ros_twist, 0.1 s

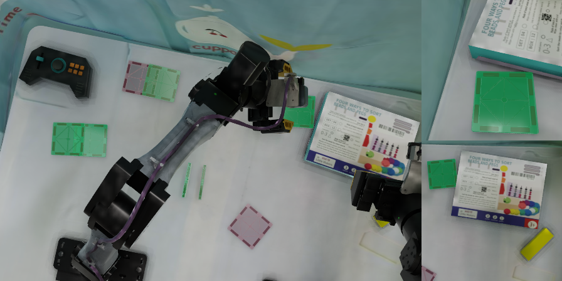R 279 -271 303, 47 0 -89, 3 -100 2, 93. L 424 -100 91, 17 -77 -61, -98 -19 -3, 93. Camera 220 32 1087, 9 1 -100, 20 -98 1

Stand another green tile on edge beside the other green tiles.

right_twist: {linear: {x: 0.000, y: 0.000, z: 0.000}, angular: {x: 0.00, y: 0.00, z: 0.00}}
right_gripper: {position: 0.093}
left_twist: {linear: {x: -0.006, y: -0.009, z: -0.063}, angular: {x: 0.00, y: 0.05, z: 0.02}}
left_gripper: {position: 0.093}
